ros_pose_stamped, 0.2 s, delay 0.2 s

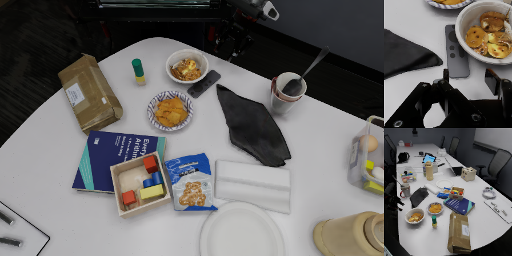R 307 256 84, 47 -48 -74, -73 -69 -2, 56. Camera 922 167 732, -45 -2 -89, -2 100 -1
pose: {position: {x: 0.3069, y: 0.2565, z: 0.0843}, orientation: {x: 0.855, y: -0.371, z: 0.335, w: 0.134}}
gripper: {position: 0.0564}

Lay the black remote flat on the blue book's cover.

pose: {position: {x: 0.3027, y: 0.2643, z: 0.0671}, orientation: {x: 0.873, y: -0.348, z: 0.318, w: 0.126}}
gripper: {position: 0.0565}
